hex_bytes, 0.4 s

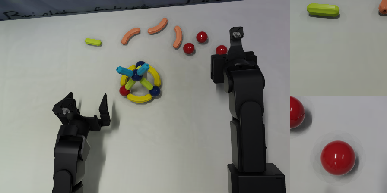R 145 681 270, -3 76 65, 100 0 5, 58. L -250 687 173, 7 38 92, 100 1 -8, 99. Camera 752, -12 96 24, 99 12 0

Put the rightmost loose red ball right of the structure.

7E681B9CA7F97F880468E800800800800800800018
